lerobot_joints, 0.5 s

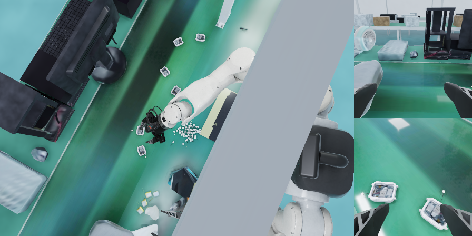R joints -30 -58 13 -78 73 36 -13, 584 -37 57, 57 39 -72, 57 -82 0, 66. L joints 93 -79 -122 -127 1 49 -49, 459 299 255, 92 -28 -26, -29 -96 0, 82. Camera 427 61 1336, 2 -15 -99, -99 -13 0
{"right_j1.pos": -30.1, "right_j2.pos": -58.1, "right_j3.pos": 13.0, "right_j4.pos": -78.1, "right_j5.pos": 73.3, "right_j6.pos": 35.7, "right_j7.pos": -13.0, "right_grip.pos": 80, "left_j1.pos": 93.5, "left_j2.pos": -79.4, "left_j3.pos": -122.0, "left_j4.pos": -127.1, "left_j5.pos": 0.6, "left_j6.pos": 48.8, "left_j7.pos": -48.8, "left_grip.pos": 100}

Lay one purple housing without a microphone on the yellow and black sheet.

{"right_j1.pos": -26.9, "right_j2.pos": -39.1, "right_j3.pos": 1.7, "right_j4.pos": -84.0, "right_j5.pos": 64.2, "right_j6.pos": 21.0, "right_j7.pos": 10.9, "right_grip.pos": 81, "left_j1.pos": 93.5, "left_j2.pos": -79.4, "left_j3.pos": -122.0, "left_j4.pos": -127.1, "left_j5.pos": 0.6, "left_j6.pos": 48.8, "left_j7.pos": -48.8, "left_grip.pos": 100}
